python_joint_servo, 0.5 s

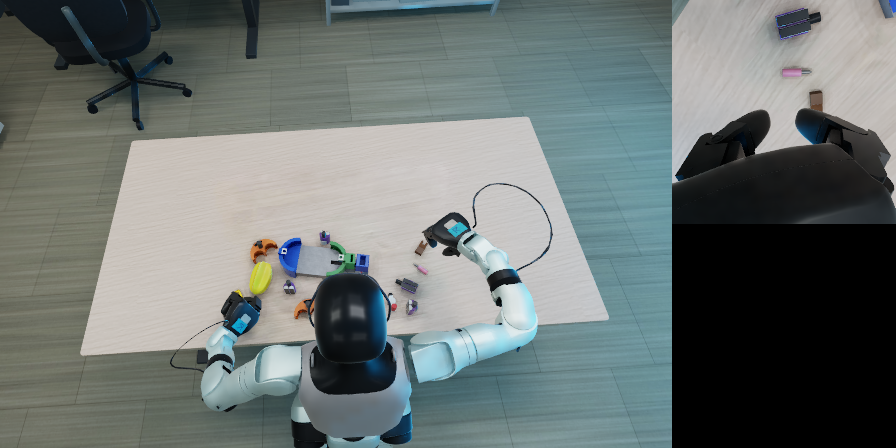R joints -41 -86 37 10 -15 -26 4, 301 -248 175, 0 0 -100, 70 72 0, 21, tips -11 67 126, -10 96 123, -47 42 56. L joints 1 52 -20 30 95 18 64, 231 315 18, 68 35 -64, 46 -89 1, 26, tips 11 63 126, 11 97 129, 46 40 54. Camera -112 27 1105, 47 -1 -88, -5 -100 -2
right.servo_j([-0.714, -1.508, 0.653, 0.175, -0.259, -0.458, 0.064])
right.gripper.move(0.021)
right.move_thumb(-0.011, 0.067, 0.126)
right.move_index(-0.010, 0.096, 0.123)
right.move_middle(-0.047, 0.042, 0.056)
left.servo_j([0.013, 0.909, -0.354, 0.521, 1.656, 0.310, 1.116])
left.gripper.move(0.026)
left.move_thumb(0.011, 0.063, 0.126)
left.move_index(0.011, 0.097, 0.129)
left.move_middle(0.046, 0.040, 0.054)

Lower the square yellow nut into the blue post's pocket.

right.gripper.move(0.026)
right.move_thumb(-0.011, 0.068, 0.125)
right.move_index(-0.010, 0.095, 0.123)
right.move_middle(-0.047, 0.042, 0.055)
left.servo_j([0.003, 0.899, -0.360, 0.534, 1.659, 0.312, 1.124])
left.gripper.move(0.000)
left.move_thumb(0.009, 0.071, 0.124)
left.move_index(0.010, 0.090, 0.127)
